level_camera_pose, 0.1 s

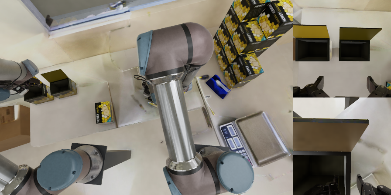R 0 1069 378, -1 100 0, -90 0 44, 40. L -716 897 349, 7 100 6, 97 -8 24, 88. Camera 1192, -3 95 30, 100 3 0
R500767345499600500410500544040 L321724337507600506597492524088

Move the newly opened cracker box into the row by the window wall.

R500770345499600500410499544040 L321724337507600506597492524087
